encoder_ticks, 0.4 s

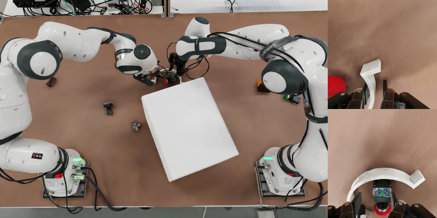R joints 32 45 9 -91 25 137 78, 500 -19 47, -19 33 -92, -85 -52 -1, 55. L joints -8 46 -34 -108 62 152 125, 501 83 14, 22 -11 -97, 49 87 1, 26. Camera -90 22 1040, 35 1 -94, -1 -100 -2
2410,2562,2148,1013,2329,3604,2940,55,1953,2576,1666,819,2751,3776,3469,26

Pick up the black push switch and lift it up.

2419,2562,2140,1014,2327,3603,2941,55,1953,2576,1666,819,2751,3776,3469,26
